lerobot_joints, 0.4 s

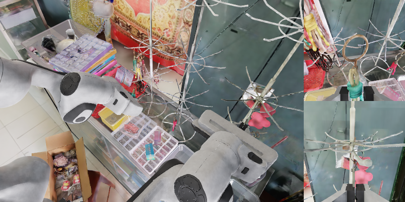R joints 119 48 -84 -135 41 194 62, 536 9 402, 95 -1 -31, -1 -100 2, 1. L joints -50 -18 78 -157 49 192 34, 472 399 270, 68 -10 -73, -15 -99 0, 17. Camera 147 -3 888, 46 42 -78, 68 -74 0
{"right_j1.pos": 118.7, "right_j2.pos": 48.3, "right_j3.pos": -84.4, "right_j4.pos": -134.7, "right_j5.pos": 41.0, "right_j6.pos": 194.0, "right_j7.pos": 61.6, "right_grip.pos": 1, "left_j1.pos": -50.1, "left_j2.pos": -18.2, "left_j3.pos": 77.5, "left_j4.pos": -157.5, "left_j5.pos": 49.4, "left_j6.pos": 192.0, "left_j7.pos": 34.2, "left_grip.pos": 21}

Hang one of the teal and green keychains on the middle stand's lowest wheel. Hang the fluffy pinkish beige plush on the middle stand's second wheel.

{"right_j1.pos": 122.7, "right_j2.pos": 46.5, "right_j3.pos": -87.3, "right_j4.pos": -136.7, "right_j5.pos": 40.8, "right_j6.pos": 191.9, "right_j7.pos": 60.5, "right_grip.pos": 0, "left_j1.pos": -41.2, "left_j2.pos": -3.6, "left_j3.pos": 56.6, "left_j4.pos": -163.6, "left_j5.pos": 31.5, "left_j6.pos": 203.2, "left_j7.pos": 34.5, "left_grip.pos": 16}
